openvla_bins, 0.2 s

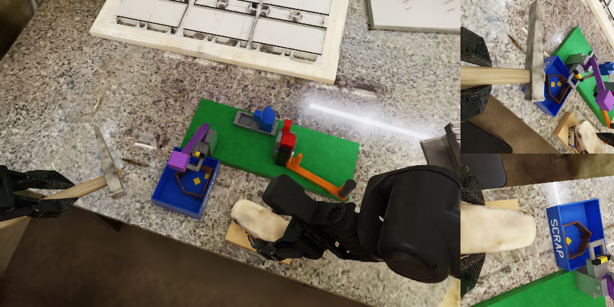R 75 149 726, -43 14 89, 51 -78 37, 63. L -309 78 688, 58 9 81, 41 83 -39, 25. Camera 796, 0 -43 -90

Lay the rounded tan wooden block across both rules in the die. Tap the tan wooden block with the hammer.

128 129 130 126 127 127 59 128 128 128 128 128 128 0
